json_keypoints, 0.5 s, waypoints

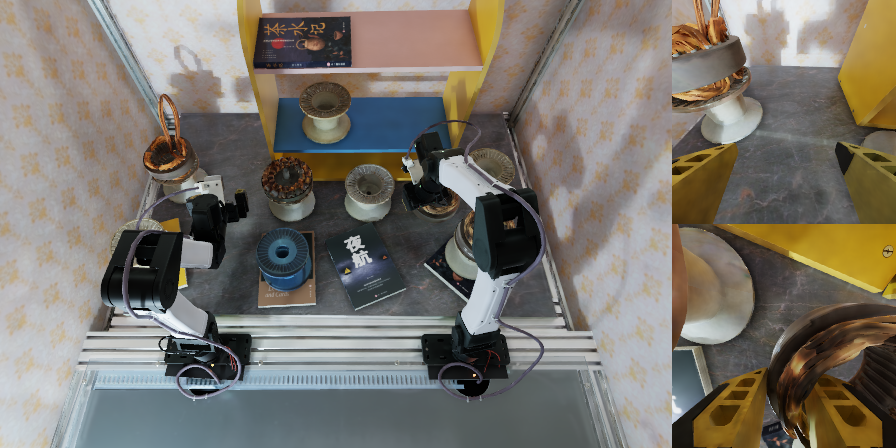R 377 -221 65, 20 8 -98, 34 -94 -1, 30. L 388 316 88, 91 15 -38, 16 -99 -1, 93. Camera -177 -13 949, 48 1 -87, 0 -100 -1
{"right": {"points": [353.2, -230.4, 182.2, 368.9, -197.3, 65.2, 385.9, -244.8, 64.9]}, "left": {"points": [278.8, 298.4, 133.5, 397.2, 260.6, 87.2, 379.6, 372.2, 88.8]}}

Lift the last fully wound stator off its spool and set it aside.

{"right": {"points": [347.7, -233.9, 163.1, 364.0, -215.7, 45.2, 370.8, -234.5, 44.9]}, "left": {"points": [278.9, 298.5, 133.8, 397.4, 260.8, 87.5, 379.7, 372.4, 89.3]}}
